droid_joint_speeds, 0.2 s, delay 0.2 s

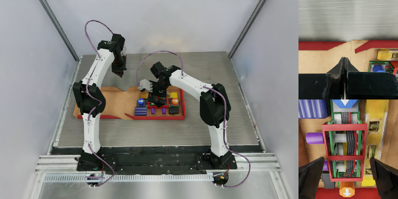R joints 36 121 101 -55 -18 -50, 345 -18 70, 1 40 -92, 100 -2 0, 83. L joints -15 129 132 -72 -5 -12, 473 195 146, 35 0 -93, -2 -100 0, 0. Camera -112 24 853, 50 1 -87, -1 -100 -2

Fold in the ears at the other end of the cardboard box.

[-0.01, 0.03, -0.02, -0.02, -0.02, -0.01, 0.11, 0.00, 0.00, 0.00, 0.00, 0.00, 0.00, 1.00]
